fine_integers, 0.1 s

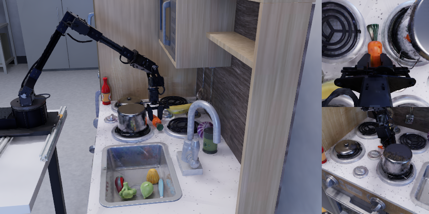R 389 7 27, 2 -35 -94, -100 -5 -1, 19. Camera 291 -917 457, 12 91 -39, 99 -13 0
38924,685,2718,20814,-19877,3801,1944

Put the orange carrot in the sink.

38690,445,6940,20562,-20745,4374,0
